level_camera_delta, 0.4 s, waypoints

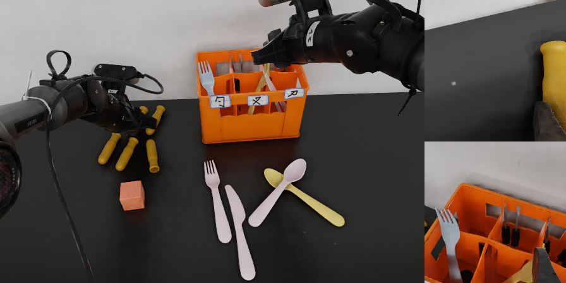R 91 353 512, -32 57 76, 91 -3 40, 27. L -184 542 526, 16 84 53, 96 -1 -27, 17. Camera 557, -3 75 66, 100 4 0

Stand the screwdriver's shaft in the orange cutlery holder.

R524496442489508500501 L498506502500499500515
